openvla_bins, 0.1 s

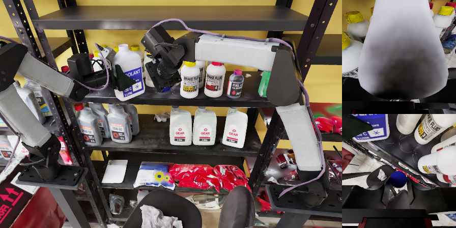R -25 -101 753, -24 9 97, 87 -41 25, 41. L -176 -148 852, 76 -37 54, 65 44 -62, 59. Camera 460, -1 -81 -59

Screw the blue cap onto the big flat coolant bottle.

129 127 120 124 117 119 0 125 134 119 128 128 128 54
